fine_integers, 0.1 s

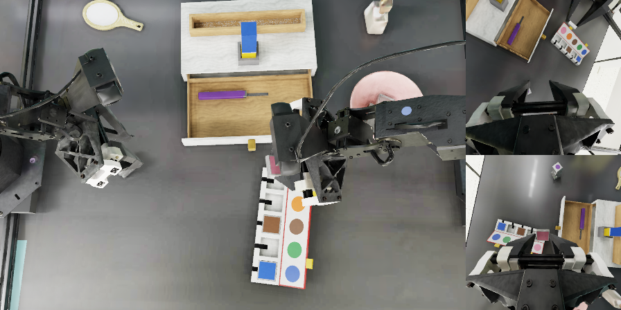R -13 -54 129, -6 59 -81, 99 15 4, 31. L 2 180 145, 0 -52 -86, -83 -47 29, 49. Camera -164 -9 804, 23 4 -97, 3 -100 -4
-1314,-5386,12916,-17003,-19978,-5951,3143,176,17954,14502,23256,-12503,3454,4941

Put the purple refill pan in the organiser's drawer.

-1361,-5011,11930,-18559,-19968,-4027,2066,519,19818,13307,24804,-13646,2385,5052
